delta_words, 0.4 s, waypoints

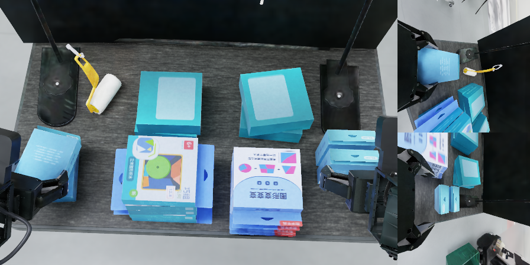R 272 793 299, 3 78 63, 100 0 -4, 106. L -279 825 311, 17 71 68, 97 1 -25, 85. Camera 907, 0 91 42, 100 0 0

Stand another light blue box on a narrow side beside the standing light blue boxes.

R left 50 up 43 near 11 tipnear 3 cw 11 tipleft 24 open 1 L right 61 up 82 away 6 tipaway 12 cw 23 tipleft 9 close 14
